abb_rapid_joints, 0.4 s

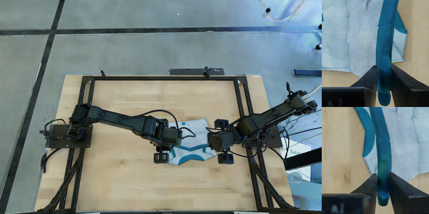R joints 25 76 63 -65 6 24, -85 -219 166, 1 23 -97, 100 -2 1, 12. L joints -10 116 106 -63 -4 -10, -81 7 159, 1 -30 -95, -100 1 -1, 12. Camera -298 38 1049, 41 -1 -91, -1 -100 1
T_ROB_R: MoveAbsJ [24.9,75.8,63.4,-65.2,6.4,23.8], vmax, fine, tool0;
T_ROB_R: g_MoveTo 11.7;
T_ROB_L: MoveAbsJ [-10.5,115.8,106.3,-62.9,-4.2,-9.8], vmax, fine, tool0;
T_ROB_L: g_MoveTo 11.9;

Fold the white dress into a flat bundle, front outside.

T_ROB_R: MoveAbsJ [21.1,73.3,66.3,-69.8,5.4,19.1], vmax, fine, tool0;
T_ROB_R: g_MoveTo 0.0;
T_ROB_L: MoveAbsJ [-8.3,117.3,113.3,-68.0,-4.2,-9.3], vmax, fine, tool0;
T_ROB_L: g_MoveTo 0.0;
